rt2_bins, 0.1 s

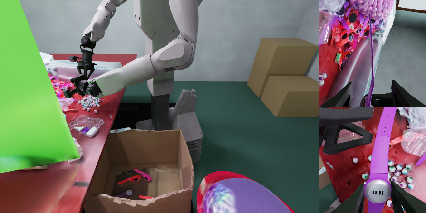R 491 64 185, 28 48 -83, 67 -72 -19, 33. L 539 132 188, 54 -82 -17, 20 -7 98, 49. Base. Camera 359 1115 633, -25 -79 -56, -95 31 0

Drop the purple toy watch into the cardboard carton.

0 128 128 128 128 128 128 255 129 125 128 128 128 128 111 128 128 128
